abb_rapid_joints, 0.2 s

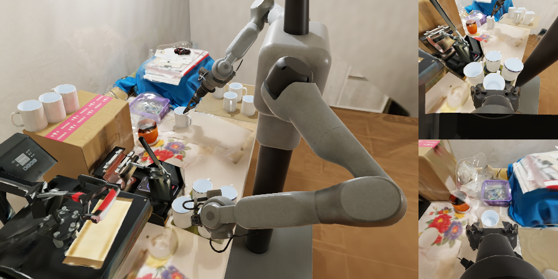R joints 26 21 -99 120 108 1 45, 464 -274 106, 60 1 -80, 2 -100 0, 89. L joints 128 -41 -62 -116 -8 2 51, 174 319 70, 27 -54 -80, -89 -45 0, 88. Camera 7 920 918, 21 -75 -62, -96 -27 1
T_ROB_R: MoveAbsJ [25.9,20.8,-99.1,119.7,108.3,1.0,45.5], vmax, fine, tool0;
T_ROB_R: g_MoveTo 88.8;
T_ROB_L: MoveAbsJ [128.2,-40.8,-62.2,-115.6,-7.9,2.4,50.5], vmax, fine, tool0;
T_ROB_L: g_MoveTo 87.9;

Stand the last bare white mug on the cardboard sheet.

T_ROB_R: MoveAbsJ [23.0,25.5,-98.8,113.9,108.9,3.0,42.9], vmax, fine, tool0;
T_ROB_R: g_MoveTo 89.0;
T_ROB_L: MoveAbsJ [131.8,-42.3,-68.5,-116.8,-9.5,1.5,54.0], vmax, fine, tool0;
T_ROB_L: g_MoveTo 89.4;
